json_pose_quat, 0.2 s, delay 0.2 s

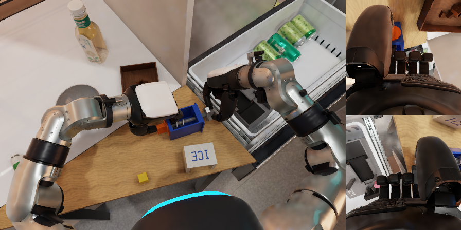R 310 -153 42, -31 64 -70, 95 14 -29, 19, tips -63 83 183, -68 120 188, -56 85 122, -74 95 117, -93 101 109. L 298 -14 65, -11 -25 -96, -8 97 -24, 38, tips -25 -67 197, -26 -125 203, -29 -83 134, -49 -88 131, -70 -93 128. Camera 72 19 630, 40 -10 -91, -25 -97 0
{"right": {"position": [0.310, -0.153, 0.042], "rotation": [0.361, -0.643, -0.663, -0.133], "gripper": 0.019, "thumb": [-0.063, 0.083, 0.183], "index": [-0.068, 0.120, 0.188], "middle": [-0.056, 0.085, 0.122], "ring": [-0.074, 0.095, 0.117], "little": [-0.093, 0.101, 0.109]}, "left": {"position": [0.298, -0.014, 0.065], "rotation": [0.058, 0.035, -0.990, 0.125], "gripper": 0.038, "thumb": [-0.025, -0.067, 0.197], "index": [-0.026, -0.125, 0.203], "middle": [-0.029, -0.083, 0.134], "ring": [-0.049, -0.088, 0.131], "little": [-0.070, -0.093, 0.128]}}

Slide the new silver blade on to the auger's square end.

{"right": {"position": [0.309, -0.140, 0.041], "rotation": [0.359, -0.644, -0.662, -0.131], "gripper": 0.009}, "left": {"position": [0.297, -0.012, 0.060], "rotation": [0.063, 0.038, -0.991, 0.116], "gripper": 0.021}}
